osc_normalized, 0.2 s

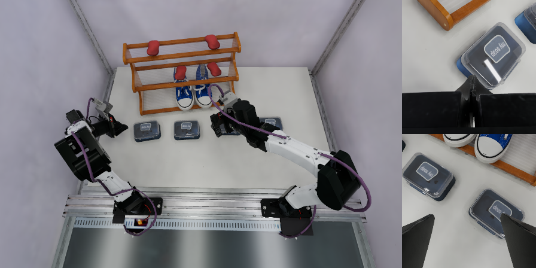R 324 -39 167, 70 52 -50, 60 -80 0, 94. L 337 395 81, 66 -63 -42, -54 -78 32, 0. Camera -163 29 960, 47 2 -88, 2 -100 -1

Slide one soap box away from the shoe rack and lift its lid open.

[0.006, 0.168, -0.069, -0.002, -0.002, 0.128, -1.00, -0.001, 0.001, -0.002, 0.000, 0.000, 0.000, 1.00]
